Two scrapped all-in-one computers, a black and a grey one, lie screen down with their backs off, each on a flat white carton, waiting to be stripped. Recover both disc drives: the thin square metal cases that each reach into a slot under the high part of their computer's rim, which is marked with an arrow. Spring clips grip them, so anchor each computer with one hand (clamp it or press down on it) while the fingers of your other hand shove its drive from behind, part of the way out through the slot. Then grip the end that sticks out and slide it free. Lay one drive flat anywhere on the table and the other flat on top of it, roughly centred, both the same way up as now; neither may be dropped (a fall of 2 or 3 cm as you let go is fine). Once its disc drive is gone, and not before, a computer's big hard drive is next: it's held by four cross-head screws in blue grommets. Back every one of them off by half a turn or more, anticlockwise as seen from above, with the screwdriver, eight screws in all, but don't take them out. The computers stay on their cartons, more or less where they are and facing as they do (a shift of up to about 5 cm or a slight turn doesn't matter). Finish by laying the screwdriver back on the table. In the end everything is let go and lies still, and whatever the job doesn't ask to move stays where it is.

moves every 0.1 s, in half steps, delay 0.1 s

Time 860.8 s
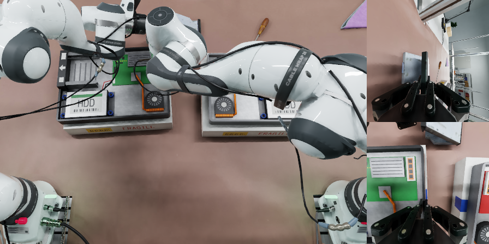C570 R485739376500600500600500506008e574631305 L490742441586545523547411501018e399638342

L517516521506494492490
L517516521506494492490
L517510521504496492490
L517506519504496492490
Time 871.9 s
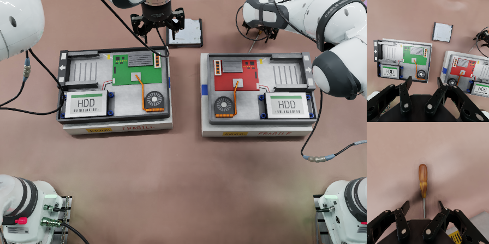C570 R578761441500600500588500452066e600639337 L483681380499600500599501517075e401597294

R500500500500500500460
R500500500500500500460
R502502498498500500460
R504504496498500500473
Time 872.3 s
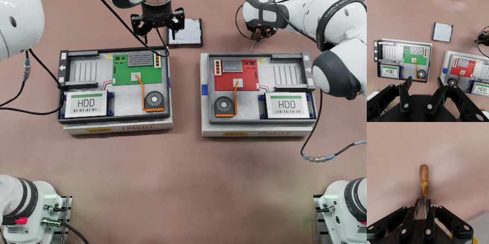C570 R577760442500600500588500452011e600639337 L483681380499600500599501517075e401597294

R504506496498500500488
R504504498
R504504498
R504504498
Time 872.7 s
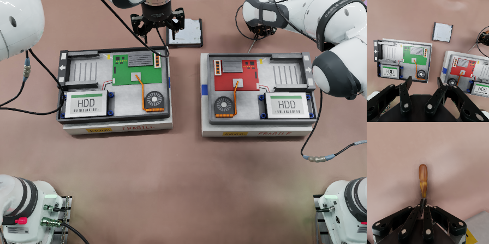C570 R577761441500600500588500452004e600638337 L483681380499600500599501517075e401597294

R504504498
R504504498
R504504498
R504504498
R500456496506492504496
R494410494512486510496
R490362492518480513496
R486324484523478517496
R485354474516482513496
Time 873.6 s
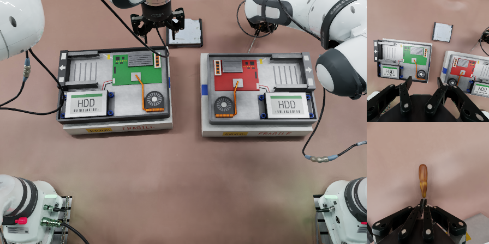C570 R577750444497600506591506459004e602632334 L483681380499600500599501517075e401597294

R481352463516480515496
R475356461518478515496
R459362459527470519496
R445366456531466523496
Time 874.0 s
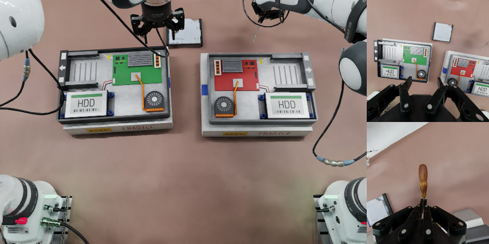C570 R575730443489598514594515470004e607619326 L483681380499600500599501517075e401597294

R432390446535462527496
R426412440535462527496
R426436440535462525496
R424452440535462525496
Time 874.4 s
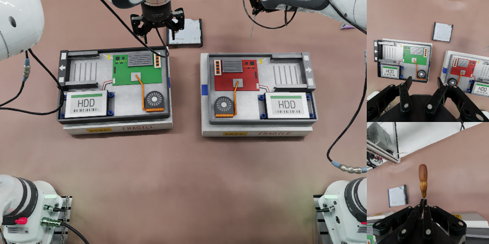C570 R563718438472593525595531492004e612610319 L483681380499600499599501517075e400597294

R422460444537462523496
R424462446537462523496
R426460448537464521496
R426456450537464521496
